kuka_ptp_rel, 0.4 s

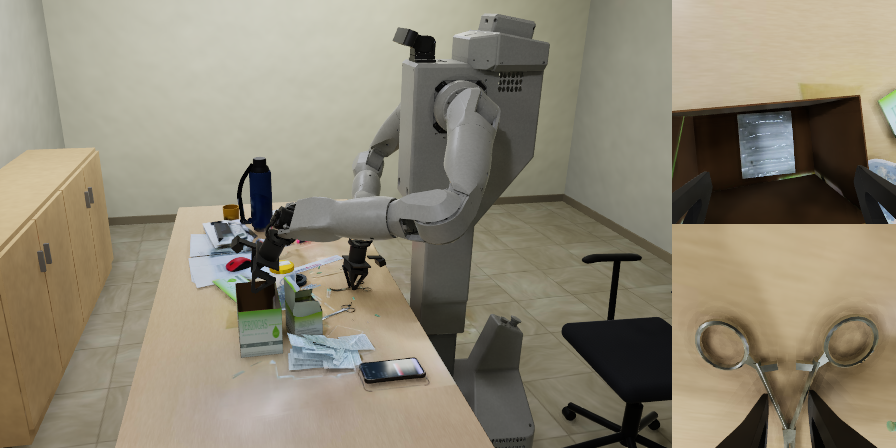R joints -29 -39 86 111 73 23 72, 292 -27 13, 14 4 -99, -24 97 0, 25. L joints 41 60 -61 -100 112 35 -40, 613 264 190, 45 -18 -88, -2 -98 20, 88. Camera 574 1788 904, -12 -93 -34, -99 12 0

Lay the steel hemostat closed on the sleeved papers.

R: PTP_REL {A1 -0.02, A2 -0.16, A3 -0.15, A4 0.06, A5 -0.13, A6 0.12, A7 -0.18}
R: GRIP(10.8)
L: GRIP(90.0)
